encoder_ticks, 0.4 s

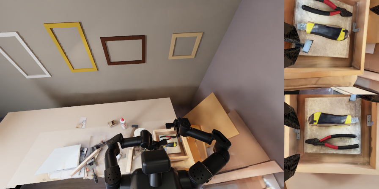R joints -82 -65 92 -121 1 56 76, 414 -301 169, 0 -4 -100, 100 2 -1, 56. L joints -62 19 -80 -115 75 69 16, 282 -146 107, 6 -52 -85, -99 -10 0, 9. Camera -49 58 1336, 66 -3 -75, -7 -100 -2
1109,1312,3094,671,2057,2680,2918,56,1343,2265,1143,741,2900,2837,2236,9

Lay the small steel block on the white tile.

1109,1312,3094,671,2057,2680,2918,56,1355,2235,1108,783,2849,2801,2205,0
